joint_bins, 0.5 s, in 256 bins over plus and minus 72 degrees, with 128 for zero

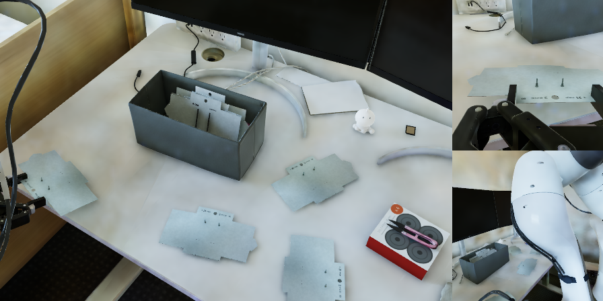R joints 35 40 32 -130 -94 84 -12, 389 299 52, 87 -44 -22, -46 -89 -2, 80. Camera -72 -336 915, 62 25 -74, 38 -93 0

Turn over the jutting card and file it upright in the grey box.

99 86 132 115 142 183 96 194
